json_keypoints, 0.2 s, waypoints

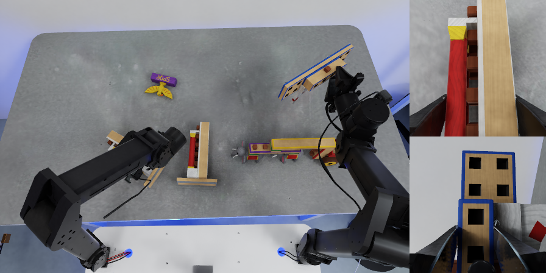R 463 -381 252, 100 7 0, 0 0 -100, 31. L 287 204 72, 31 52 -80, 85 -52 0, 61. Camera 5 -8 847, 41 0 -91, -1 -100 0
{"right": {"points": [343.6, -388.8, 251.1, 463.2, -380.6, 277.1, 463.4, -380.8, 226.0]}, "left": {"points": [249.5, 142.0, 168.0, 321.4, 182.7, 72.0, 252.4, 225.1, 72.4]}}

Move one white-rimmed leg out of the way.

{"right": {"points": [343.6, -389.1, 251.2, 463.2, -380.9, 261.6, 463.3, -381.0, 241.6]}, "left": {"points": [246.4, 147.5, 170.4, 303.6, 203.5, 78.8, 269.7, 224.0, 78.7]}}
